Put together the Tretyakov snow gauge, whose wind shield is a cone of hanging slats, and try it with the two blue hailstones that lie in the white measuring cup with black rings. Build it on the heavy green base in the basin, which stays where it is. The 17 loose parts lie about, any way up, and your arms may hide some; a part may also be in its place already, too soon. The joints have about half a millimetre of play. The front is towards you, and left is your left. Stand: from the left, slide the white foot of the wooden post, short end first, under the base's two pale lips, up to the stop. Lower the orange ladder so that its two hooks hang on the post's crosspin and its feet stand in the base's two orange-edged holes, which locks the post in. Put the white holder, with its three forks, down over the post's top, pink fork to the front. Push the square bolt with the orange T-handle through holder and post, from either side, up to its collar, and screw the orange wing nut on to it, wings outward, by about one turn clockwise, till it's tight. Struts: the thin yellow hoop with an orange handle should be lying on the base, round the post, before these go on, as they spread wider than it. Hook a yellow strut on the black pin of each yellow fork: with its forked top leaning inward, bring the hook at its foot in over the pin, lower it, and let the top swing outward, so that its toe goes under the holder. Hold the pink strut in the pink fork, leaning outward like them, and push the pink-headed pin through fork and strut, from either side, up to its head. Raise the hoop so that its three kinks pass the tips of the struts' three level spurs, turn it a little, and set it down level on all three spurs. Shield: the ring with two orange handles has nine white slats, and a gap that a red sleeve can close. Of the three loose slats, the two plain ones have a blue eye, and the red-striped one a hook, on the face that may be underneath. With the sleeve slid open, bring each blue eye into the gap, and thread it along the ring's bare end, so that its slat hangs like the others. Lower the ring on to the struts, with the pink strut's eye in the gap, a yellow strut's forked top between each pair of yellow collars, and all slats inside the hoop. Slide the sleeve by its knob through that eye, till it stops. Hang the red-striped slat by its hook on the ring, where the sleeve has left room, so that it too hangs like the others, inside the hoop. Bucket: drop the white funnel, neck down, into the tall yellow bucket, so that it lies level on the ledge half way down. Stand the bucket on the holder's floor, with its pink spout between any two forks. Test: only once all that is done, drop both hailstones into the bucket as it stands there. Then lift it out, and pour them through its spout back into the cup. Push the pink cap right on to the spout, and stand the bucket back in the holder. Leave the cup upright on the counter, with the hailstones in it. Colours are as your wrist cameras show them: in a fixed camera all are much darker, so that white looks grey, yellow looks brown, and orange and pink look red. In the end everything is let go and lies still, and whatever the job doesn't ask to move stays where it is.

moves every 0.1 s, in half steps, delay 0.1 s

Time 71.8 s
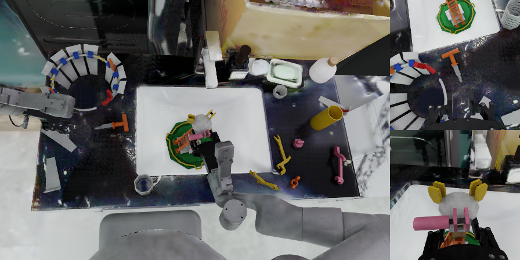C570 R538707318474526593596499527043e624651245 L451686316553584512489521403025e383634237

R516492454 L546524512520544528500
R515494458 L544524511518544528500e525480555
R509498477e509494475 L544524511520542528500e525474555
R505500491e506500483 L538524513522542530500
R501502496 L542524511520542528500
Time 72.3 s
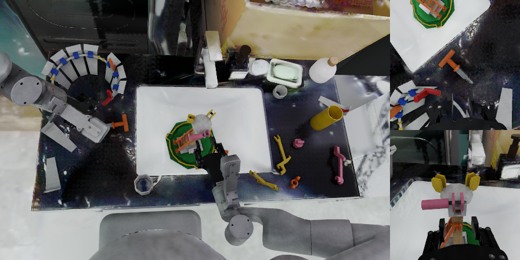C570 R540704310474526593596499527043e627648240 L461692320533594512448529420025e389632251

L543524509518542528500
L543524509518544530500e539468552
L544526511520544530500e541460551
L538524513520542530500
L540524511518542530500
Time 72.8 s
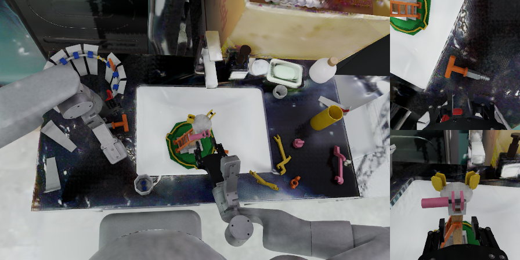C570 R540705310474526593596499527043e627648240 L470699323513597521415522452024e399627263

L537522509517538526500
L533522506515532522500e543464535
L521532507508518513500e533468526
L506540513503508508500
L499528508
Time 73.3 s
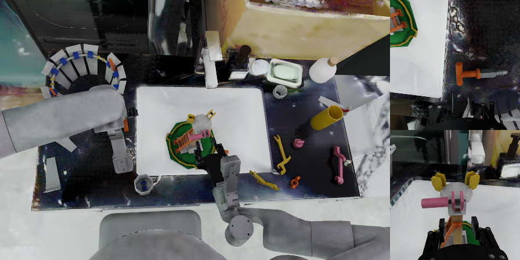C570 R540705310474527593596499527043e627648240 L478705326502595530403510477024e408622272

L500512500
hold
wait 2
L502518504
L501530508
L501528506
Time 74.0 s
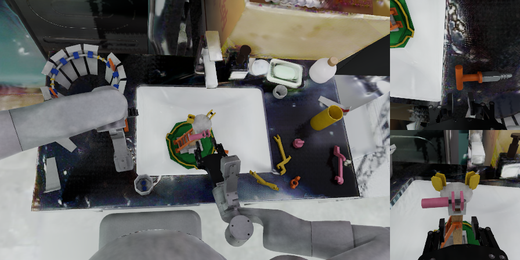C570 R540705310474527593596499527043e627648240 L478710328502595530403509478024e410623273

L501522506
L501520506e511488507
L500518504e511484507
L499512506
L499512504500498498500
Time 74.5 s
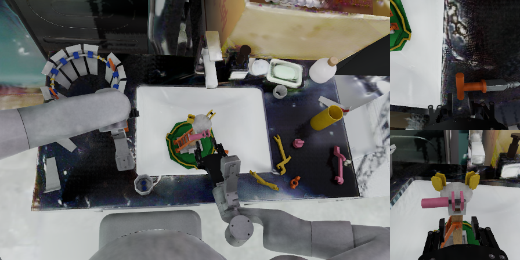C570 R540705310474527593596499527043e627648240 L478715329502595530403509478024e412624274

L499514504
L499514504
L498508502500500500475
L500504500500500500475e504492503
L498502500500500500486e504492503
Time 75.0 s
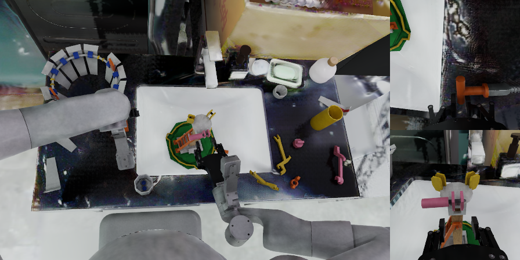C570 R540705310474527593596499527043e627648240 L478717330503595530403510477012e413625275

L498502500500500502489
L500502500500500502489
L500502500500500500489
hold
hold
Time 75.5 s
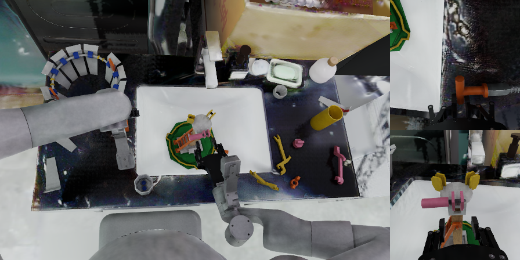C570 R540705310474527593596499527043e627648239 L478717330502595530403510478011e413623275

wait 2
R498490482502492502482 L498480498
R494482465506484503482 L498458498
R492476455511472505488 L506442499491488493490
R488468453515460506500 L513442494482476484490
R491464461518454502500 L518452496477468477490
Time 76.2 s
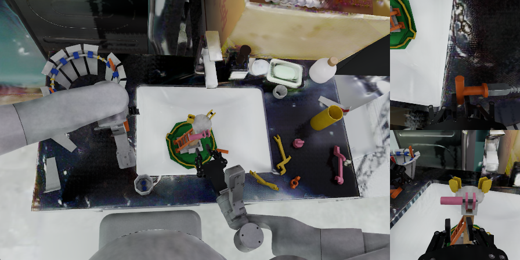C570 R537699302457518588590501544025e630642235 L479710328505597524405512471011e412621274

R490466469520454500500 L519462494473464475490
R489462479522452497500 L519466492473462475490e498488498
R486462486524452495500 L521468489472460473490e496486497
R487460496525454493500 L517466492471460475490
R484460498523452491500 L517468492471462475490
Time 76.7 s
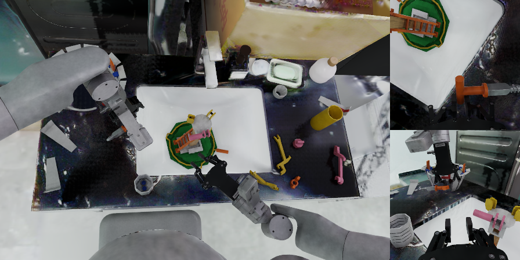C570 R531690293421505561560490579025e633630228 L485701324523597502425520437011e411619273

R484458502525452489500 L519470490471462473490
R483458506527454487500 L519470488471462473490
R481460512526454483500 L519470488471462473490e482504486
R478460515526454481500 L521470487471462473490e480502484
R476458519528456478500 L515470490471462475490
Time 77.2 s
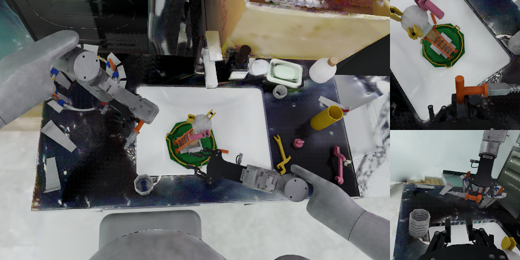C570 R525681291403509521517468593025e633629230 L491693320549587489456513411012e407623270

R474458521527456476500 L519470488469462474490
R475458525527458474500 L520470485469462474490
R473458528527460472500 L520472483471462473490
R472460532527462471500e471532576 L516474486473468477490
R470460536526462469500e462530587 L514476486475472479490
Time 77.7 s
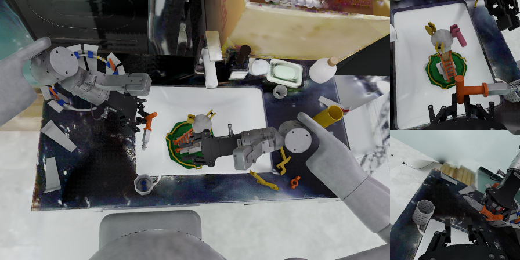C570 R520674295407534486470451582025e629633243 L496686317572569488491492401012e400627265

R466464536524464467500 L513480490482478484490
R466462538526466465500 L509486491486482488490
R465458547528470462500 L507490495493492493490
R466460551529472460500 L501496496
R463462557527474458500e418370589 L500496498
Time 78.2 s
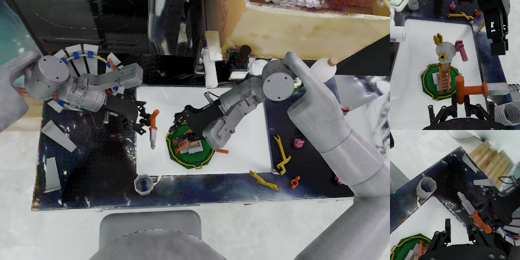C570 R514668304432567471432455557025e615631266 L499683315580559492505480402012e396631260

R468464564529478456500 L502496500
R473468576529484458500 L502496500
R473478578526486465500e385368532 L502496500
R475508545515492478500 L502496500
R475526511507498493500 L502496500
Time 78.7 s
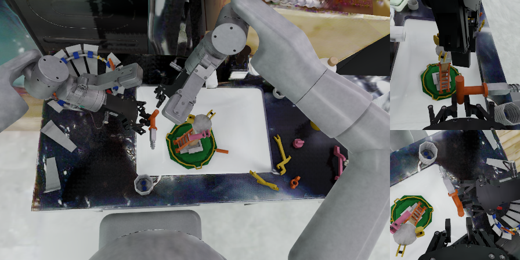C570 R507664319462590477412472537025e594602281 L499683315580559492505480402012e396631260

R487524496
R498512496e494488499
Re494486497
R498496502
R496496502
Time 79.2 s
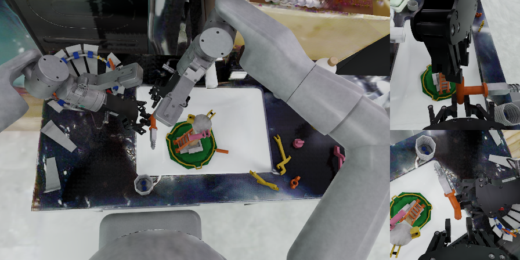C570 R506668319464591478411473537025e590599282 L499682315580559492504480402012e396631261

R498498502
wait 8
R494512497
R491522495
R493526491
R495522491500500498500e486478498
R495520493e483472494
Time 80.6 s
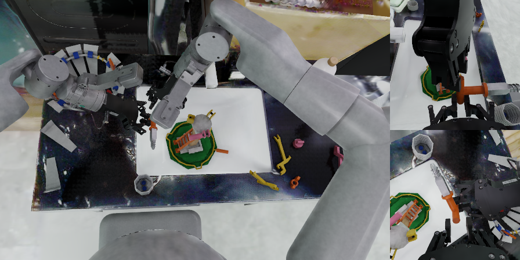C570 R504671319463591479411472537025e589599282 L499682315580559492504480402012e396631261

R500512498
R498508496
R497510494
R495514495e486484498
R497516494e484482498
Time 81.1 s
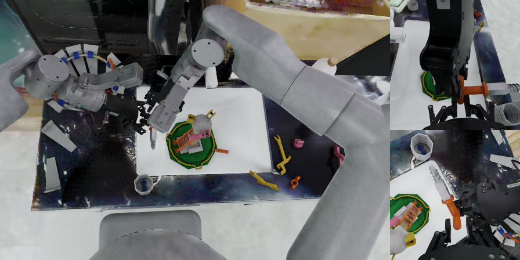C570 R503674318463591479411473537025e587596281 L499682315580559492504480402012e396631261

R500508498501498496476
R500502498502500498476
R500500498500500500487
R500498500500500500489
R500498500500500500489
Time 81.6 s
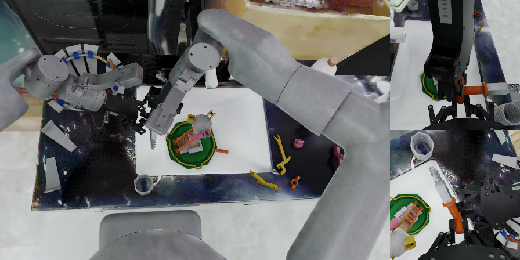C570 R503675318465591480411474536013e584594281 L499682315580559492504480402012e396631261

R500500500500500500489
hold
hold
hold
hold
L500500498500500500514
L500500498500500500510
L500500500500500500507
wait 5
L484490502
L470478502
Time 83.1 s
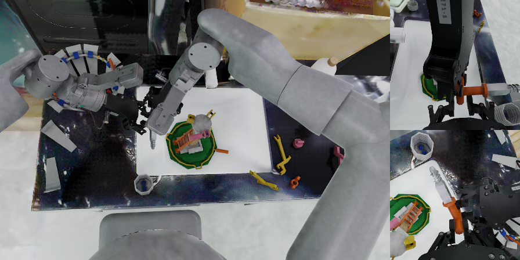C570 R502675318465591480411474536013e584594281 L499682315580559491504480402020e396630260

L451466508
L439458510
L461472509
L487490506
hold
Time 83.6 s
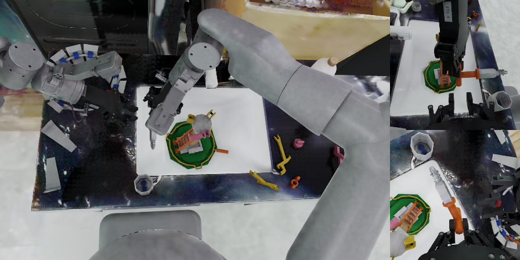C570 R502675318465591480411474536013e584594281 L489675316580559492504480402020e392627256

hold
R492500519502498498490 L492502485494494499500
R485502538503496496490 L486504467489490495500
R490520564507490489490 L489518459481480490500
R500538583510486485490 L497530456472474487500
R515558589514486480490 L505544457466470486500
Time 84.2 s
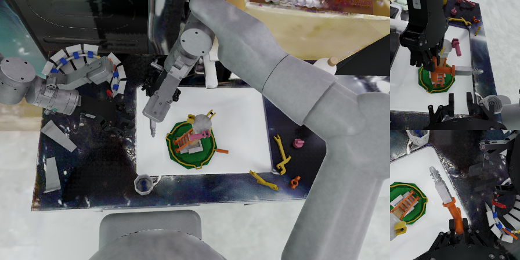C570 R502677329471594483408477531013e576596285 L487676311584554495514469406020e389629250

R531570587515484476490e424540523 L513552462464468486500
R549578572515482476490e446540519 L524560469464468486500
R560582561517482478490 L532564478464468484500
R565580540514486482490 L543568489464468484500
R570576526510488483490 L548570494464468484500e514556502
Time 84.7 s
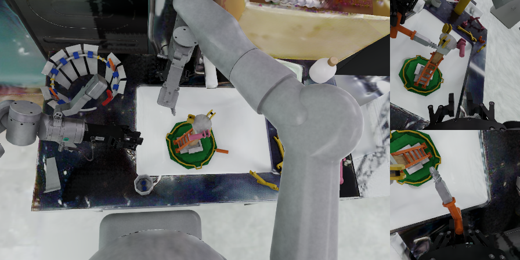C570 R513694349492600495401493514013e564606290 L493689305591541507533439428020e386637243

R565556506506492487490 L552564500468474486500e522560511
R557542491503496494490e552518500 L552558510472478487500
R547522490e552518500 L544544517483486492500
R535514492 L536532516489492495500
R520506496 L519516510494496497500
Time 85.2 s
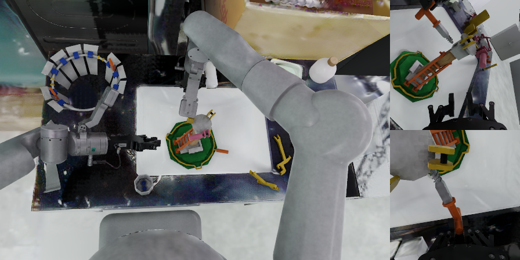C570 R528705350500600500400500508013e571610290 L505703308592535517539422451020e391648246

R506502497 L508506501
hold
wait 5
R503502490500500498490
R504500481501500494490
R502498488
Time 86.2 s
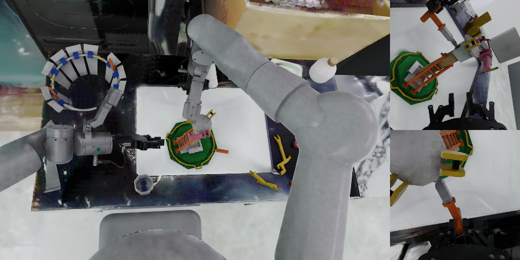C570 R529706348501600500400501508013e573610290 L507705308592534517538420453020e392650248

R503496496499500506490
R506498499496500515490
R504498500498500502490
R501498496504502487490
R495500493502500498490e506502499
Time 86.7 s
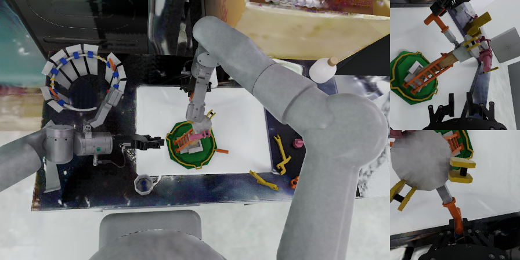C570 R531705347499600499400499508013e576609289 L507705308592534517538420453020e392650248

R495498495498498512490e526512497
R503502496498500502490
R505504493502500488490
R499502492500500498490
R501500494496500513490
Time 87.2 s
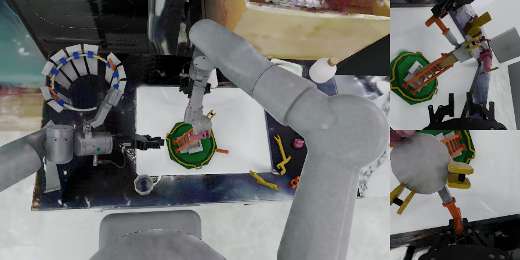C570 R530705346500600500400500508013e577609289 L507705308592534517538420453020e392650248

R506500497499502506490
R501500496501500494490
R497500494501498494490
hold
hold
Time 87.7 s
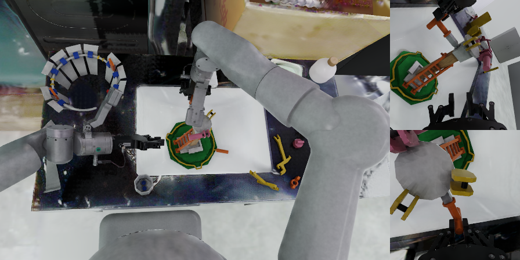C570 R531705345499600499400499507013e578609288 L507705308592534517538420453020e392650248

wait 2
R501498496501502496490
R503498490503502492490
R502498488500500502490
R502498488496500515490
R507500489497502508490
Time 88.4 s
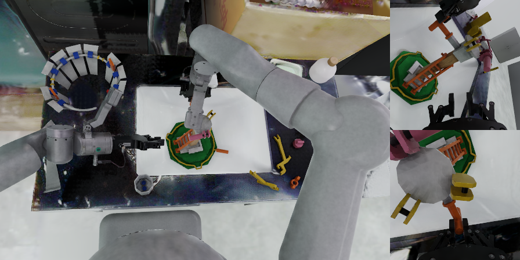C570 R531705343499600500400499508013e579608288 L507705308592534517538420453020e392650248

R505500489501500496490
R499500492501498494490
R499500494
hold
hold
